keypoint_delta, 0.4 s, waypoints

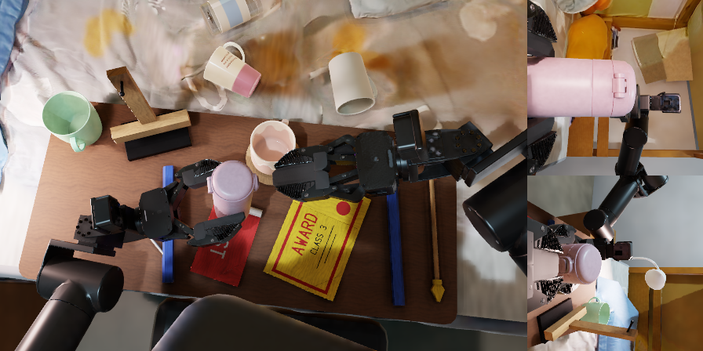R 28 631 164, -95 31 -6, -6 1 100, 0. L -41 711 158, 96 -17 24, 24 -3 -97, 65. Camera 925, 0 97 26, 100 0 0

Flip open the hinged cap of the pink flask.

R491501499501500499501500499 L513503507490493532511488453
